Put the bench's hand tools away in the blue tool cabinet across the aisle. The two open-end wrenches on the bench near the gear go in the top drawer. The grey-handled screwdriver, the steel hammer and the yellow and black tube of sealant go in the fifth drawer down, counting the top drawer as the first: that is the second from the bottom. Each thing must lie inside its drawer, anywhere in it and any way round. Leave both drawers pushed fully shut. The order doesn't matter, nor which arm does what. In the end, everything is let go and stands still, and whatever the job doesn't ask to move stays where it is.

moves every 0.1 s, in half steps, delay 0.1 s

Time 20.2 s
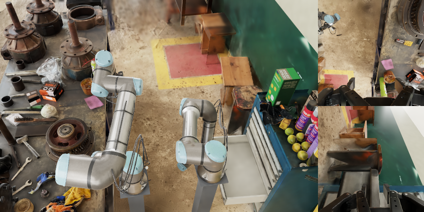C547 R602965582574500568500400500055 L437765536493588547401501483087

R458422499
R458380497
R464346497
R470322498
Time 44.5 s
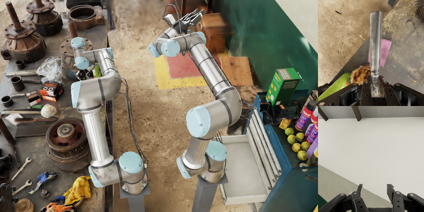C547 R555683581575462554538458418056 L389829616497599510432505427020

L709574552
L726578545496500498490
L692566530
L643550520
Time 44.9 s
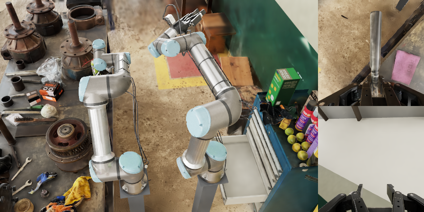C547 R555683581575462554538458418056 L416838622498600509432505427020

L594532510
L552518505
L526510501
L512506500
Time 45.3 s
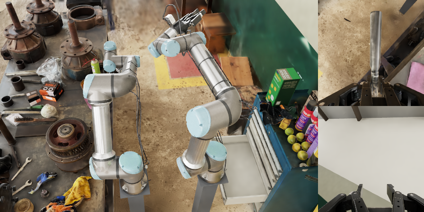C547 R555683581575462554538458418056 L427841624498600508432505427020

L506504499
hold
hold
hold
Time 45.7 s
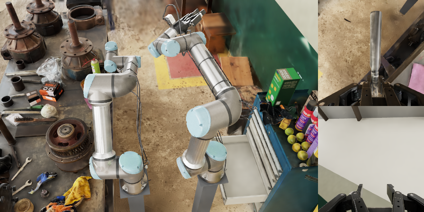C547 R555683581575462554538458418056 L428842624498600508432505427020

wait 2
L511506507
L553524529
L618554559
L700588590498500500490
L680578579
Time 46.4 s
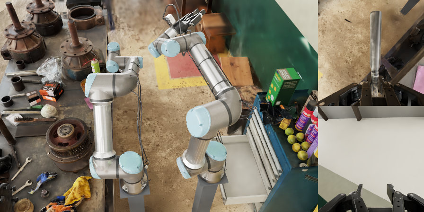C547 R555683581575462554538458418056 L436846628498600508432504427020

L751610588
L695586565
L776624567
L720598548
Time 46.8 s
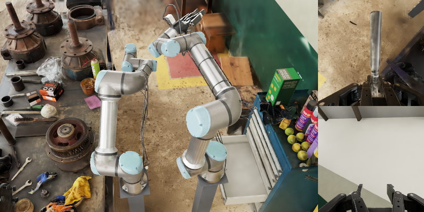C547 R555683581575462554538458418056 L462858637498600507432504427020

L809642541498500500490
L745612527
L687584518
L764624499
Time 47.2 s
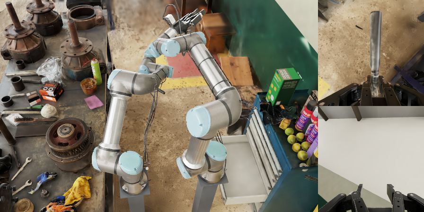C547 R555683581575462554538458418056 L493873642498600506432503427020

L708598496
L821658466
L760628466
L699598469
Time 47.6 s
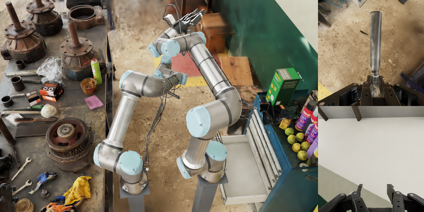C547 R555683581575462554538458418056 L523887640498600506432503427020

L769640429498500502490
L709610442
L805668385
L742634403
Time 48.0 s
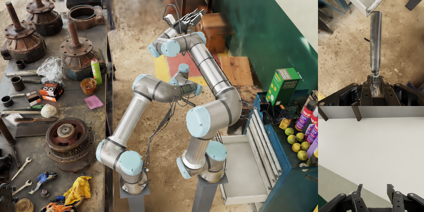C547 R555683581575462554538458418056 L551902634498600505432502427020

L683602422
L732638374
L678608399
L744656337502500502490
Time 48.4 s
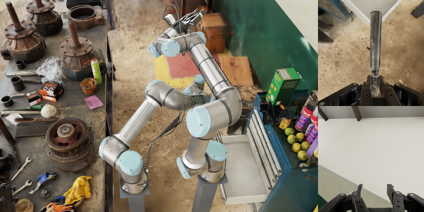C547 R555683581575462554538458418056 L578918621497600504432501427020

L690624365
L723658316
L668620354
L682642319
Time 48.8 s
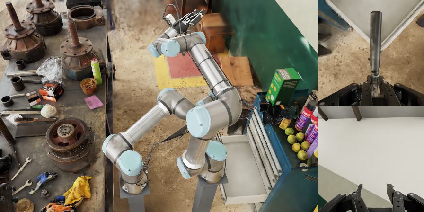C547 R555683581575462554538458418056 L603935603496600505432501427020

L634606362
L637616342
L624610344
L602594364
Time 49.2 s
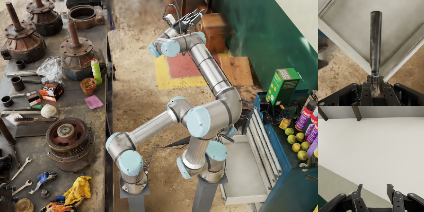C547 R555683581575462554538458418056 L620949584496600505432501427020

L573568400
L544542437
L524522467
L514510486
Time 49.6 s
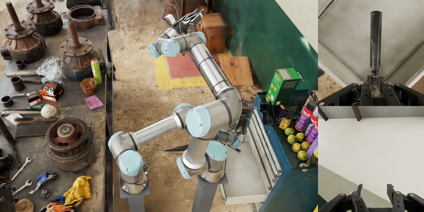C547 R555683581575462554538458418056 L628957573496600505432501427020

L507502495
L506500499
hold
hold
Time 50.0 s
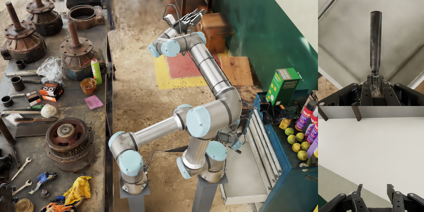C547 R555683581575462554538458418056 L629958572496600505432501427020

hold
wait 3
L498508500
L498514500
L498522500
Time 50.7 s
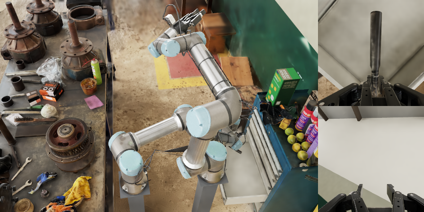C547 R555683581575462554538458418056 L629958572496600505432501427020

L498526500
L500530500
L500530500
L500530500
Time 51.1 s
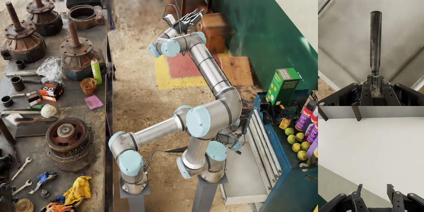C547 R555683581575462554538458418056 L629961572496600505432501427020

L500530500
L500532502
L500532502
L502532502
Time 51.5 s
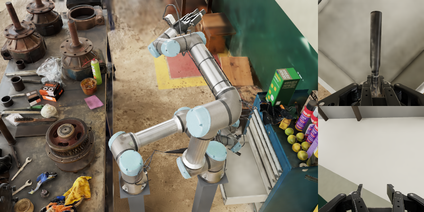C547 R555683581575462554538458418056 L629965572496600505432501427020

L500532500
L500532500
L500532500
L500532500
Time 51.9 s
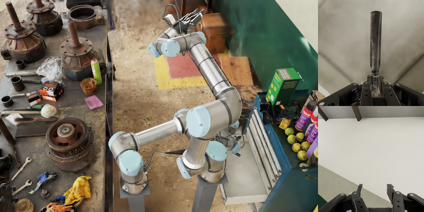C547 R555683581575462554538458418056 L629969572496600505432501427020

L500532500
L500532500
L500530500
L500530500
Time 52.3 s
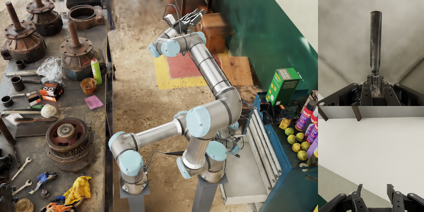C547 R555683581575462554538458418056 L629972572496600505432501427020

L500530500
L500532500
L500530500
L500524500
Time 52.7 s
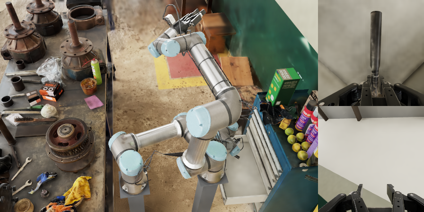C547 R555683581575462554538458418056 L629976572496600505432501427020

L500522500
L500522500
L500520500
L500520500
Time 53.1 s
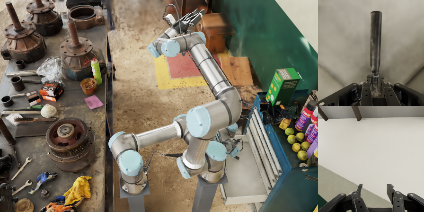C547 R555683581575462554538458418056 L629978572496600505432501427020

L500518500
L500518500
L500516500
L500514500
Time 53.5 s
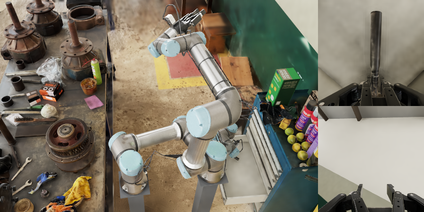C547 R555683581575462554538458418056 L629981572496600505432501427020

L500512500
L500510500
L500508500
L500508500
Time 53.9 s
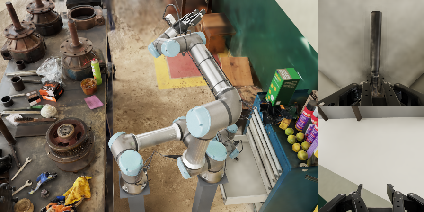C547 R555683581575462554538458418056 L629982572496600505432501427020

L500506500
L500506500
L500506500
L500508500
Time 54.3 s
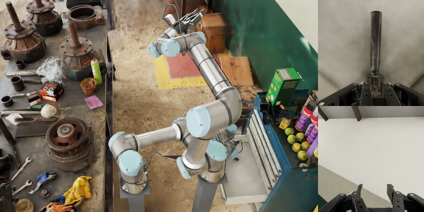C547 R555683581575462554538458418056 L629983572496600505432501427020

L498508500
L498508500
L498510500
L496510500
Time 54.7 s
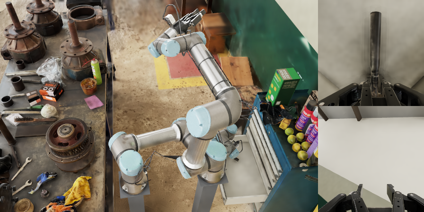C547 R555683581575462554538458418056 L629983572496600505432501427020

L496510500
L496510500
L496510500
L496510500
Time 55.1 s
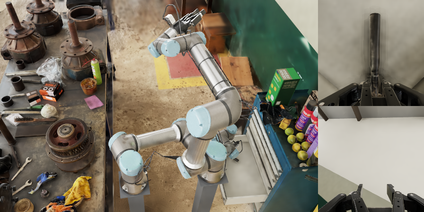C547 R555683581575462554538458418056 L629984572496600505432502427020

L496510500
L496508500
L496508500
L496508498
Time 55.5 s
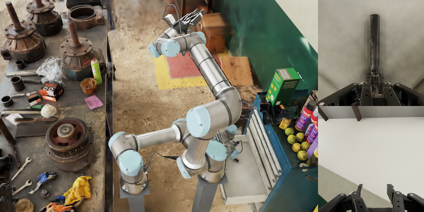C547 R555683581575462554538458418056 L630984572497600505432502427020

L500500500
hold
hold
hold
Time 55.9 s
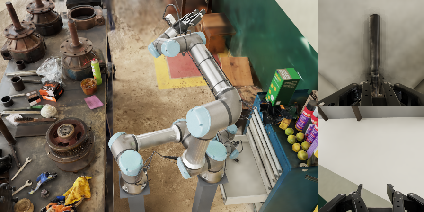C547 R555683581575462554538458418056 L630984572496600505432501427020

L500500500500500500515
L500500500500500500515
L500500500500500498515
L500498500500500498515
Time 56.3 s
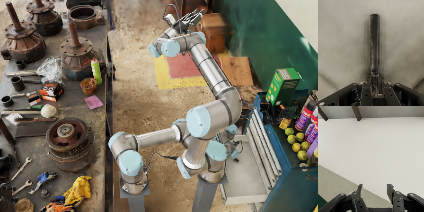C547 R555683581575462554538458418056 L630984572496600505432501427027

L500474500500500498508
L500450500
L496404501
L490366501
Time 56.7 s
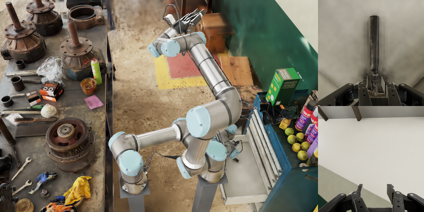C547 R555683581575462554538458418056 L629981572497600505432502427035

L459348503500502500500
L431340503498506502500
L395352505496508501500
L407390504496508501500
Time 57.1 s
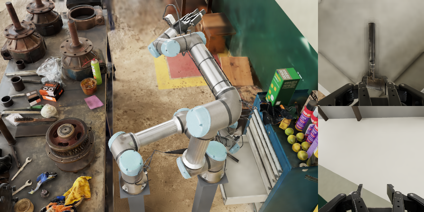C547 R555683581575462554538458418056 L625963572497600505431501428035

L389402504496508500500
L376408505496510500500
L360404507496512500500
L346398507496512500500
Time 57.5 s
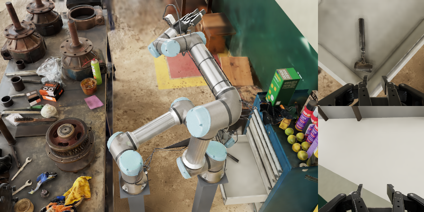C547 R555683581575462554538458418056 L611951573497600503428500430035

L378420505496510500500
L374418504496510501500
L370416506496510501500
L358408506496512501500
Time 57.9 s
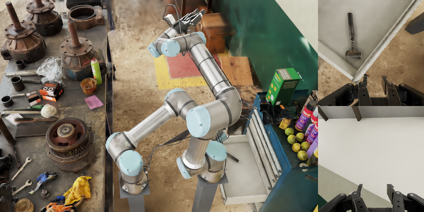C547 R555683581575462554538458418056 L595941574497600502425499434035

L346400507496512500500
L378422505496510500500
L374420504496510500500
L370418506496510500500
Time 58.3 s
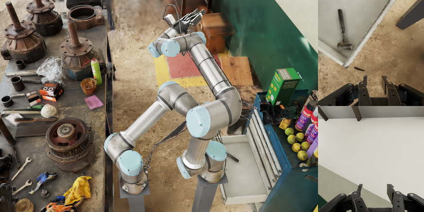C547 R555683581575462554538458418056 L577929575497600500422498438035

L358410506496510500500
L346400507494512501500
L378422505496510501500
L374420504496510501500
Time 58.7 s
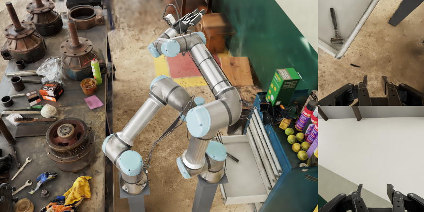C547 R555683581575462554538458418056 L562919576497600499419497441035

L370418506496510501500
L356408506494512499500
L344400507494512499500
L378422505496510500500
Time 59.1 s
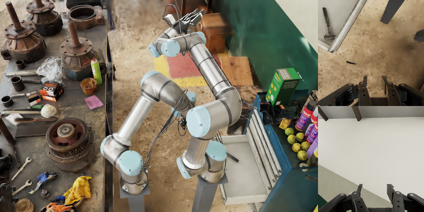C547 R555683581575462554538458418056 L546909576497600497417496445035

L374420504496510500500
L371418504496510500500
L356410506496510501500
L344402507494512501500
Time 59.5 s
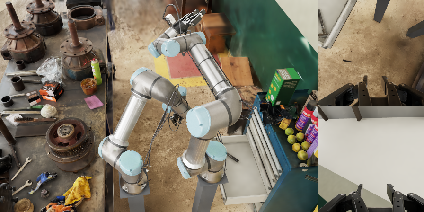C547 R555683581575462554538458418056 L531900577497600496414495448035

L378422505496510501500
L374420504496510501500
L371418504496510500500
L356410506494512499500
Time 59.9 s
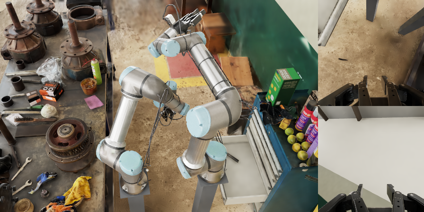C547 R555683581575462554538458418056 L515889578496600494412494452035

L344402507494512499500
L376422505496510500500
L374420504496510501500
L371418504496510501500
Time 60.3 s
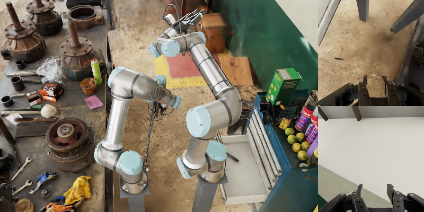C547 R555683581575462554538458418056 L498879579496600492410493457035

L356410504496510501500
L344402507494512501500
L378420507496510500500
L374418506496510500500
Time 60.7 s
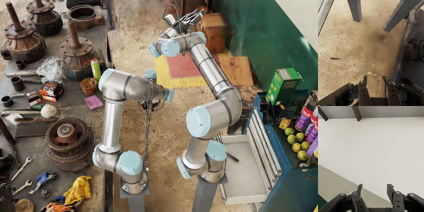C547 R555683581575462554538458418056 L481869579495599490408492461035

L370414508496510500500
L356406508496512500500
L344398509496512501500
L378420507496510501500
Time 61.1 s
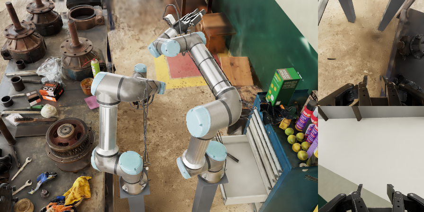C547 R555683581575462554538458418056 L466859580495599489407491465035

L374418506496510501500
L370416506496510501500
L356406506496512500500
L344398507494512499500
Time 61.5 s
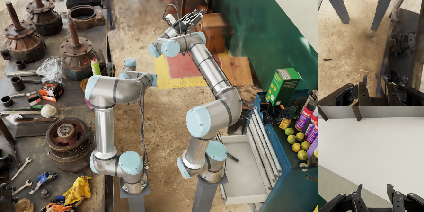C547 R555683581575462554538458418056 L448847581494599487405490470035

L378420507496510500500
L374418506496510500500
L370414506496510501500
L356406506496510501500
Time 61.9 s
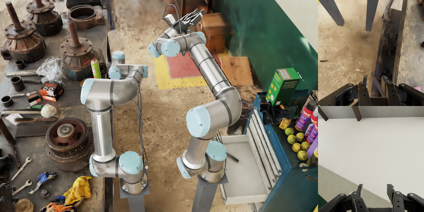C547 R555683581575462554538458418056 L434839582494599486404490474035

L344398507496512501500
L376420505496510500500
L372420506496510500500
L368418506494510499500
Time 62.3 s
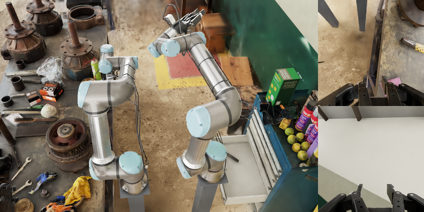C547 R555683581575462554538458418056 L418828583493599485403490478035

L356408506494512501500
L344402507494512501500
L378422505496510501500
L374420504496510500500
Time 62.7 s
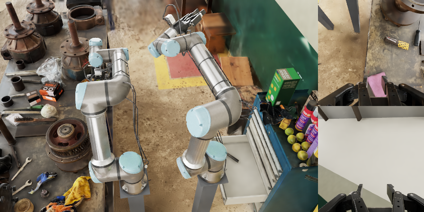C547 R555683581575462554538458418056 L399816584492598483402489483035

L370418506496510500500
L358410506494510499500
L368418506496510500500
L385428504496508501500
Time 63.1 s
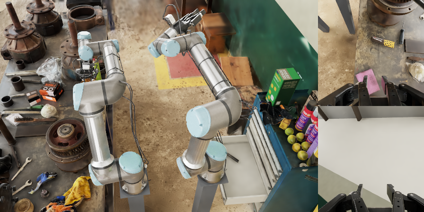C547 R555683581575462554538458418056 L386807584491598482401489487035

L419450502496506501500
L447468501
L472484500
L486492500
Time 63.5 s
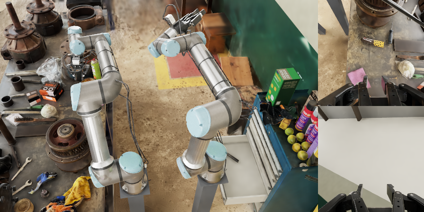C547 R555683581575462554538458418056 L376801585491598481401488490035

L492496499
L496498500
hold
hold
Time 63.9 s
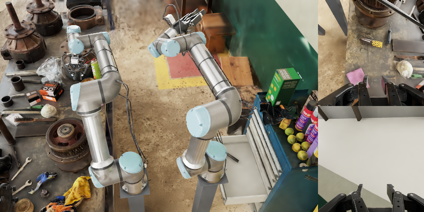C547 R555683581575462554538458418056 L376801585490598480401488490035

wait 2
L489514493500502498500
L462550469498504498500
L422602430497508494500
L384658381493512491500
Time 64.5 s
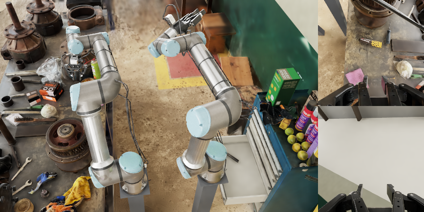C547 R555683581575462554538458418056 L373804583491598480401489491035

L399638391495512493500
L384670348493514491500
L383694308493516489500
L408658337495514491500
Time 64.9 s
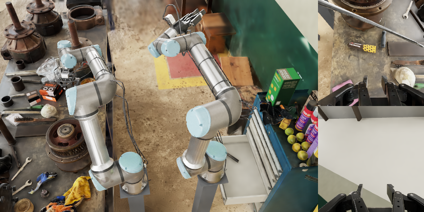C547 R555683581575462554538458418056 L359823568493597477400492497035

L412674303493514489500
L442626352495512491500
L449634332495512491500
L459628330495512491500
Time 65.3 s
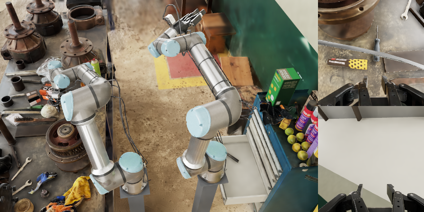C547 R555683581575462554538458418056 L349842547496597475400496502035

L469608349497510492500
L480578387499508494500
L491548428499504496500
L497524461
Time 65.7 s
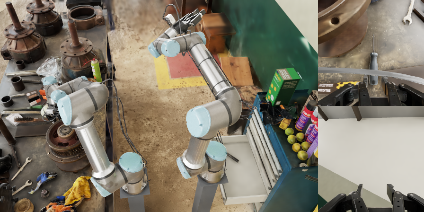C547 R555683581575462554538458418056 L345855530498597474400500506035

L500510482
L501504492
L500502496
hold
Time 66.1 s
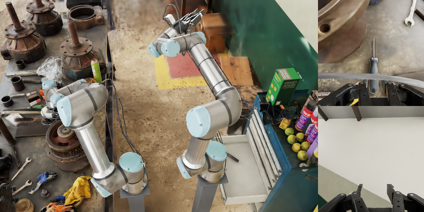C547 R555683581575462554538458418056 L345856528498596474400500507035

hold
hold
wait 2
L500504498500500500513
L501510494500500500513
